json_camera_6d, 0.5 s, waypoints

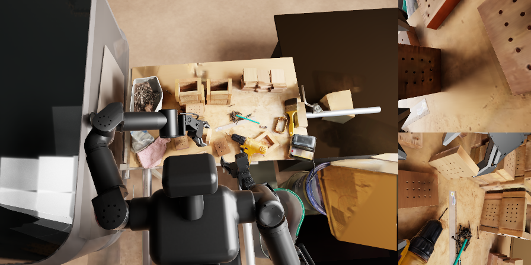R 156 108 1187, -23 -57 79, 96 -28 8, 88. L 39 21 1248, 56 35 75, 19 -94 30, 88. Camera 1258, -1 -30 -95
{"right": {"position": [0.156, 0.108, 1.187], "rotation": [-0.179, -0.774, -0.607, 0.956, -0.284, 0.080], "gripper": 0.088}, "left": {"position": [0.039, 0.021, 1.248], "rotation": [-0.804, 0.022, 0.594, 0.193, -0.936, 0.296], "gripper": 0.088}}

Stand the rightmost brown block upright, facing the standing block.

{"right": {"position": [0.138, 0.103, 1.217], "rotation": [-0.225, -0.807, -0.546, 0.943, -0.321, 0.086], "gripper": 0.089}, "left": {"position": [-0.036, 0.035, 1.173], "rotation": [-0.805, 0.022, 0.593, 0.190, -0.937, 0.293], "gripper": 0.088}}
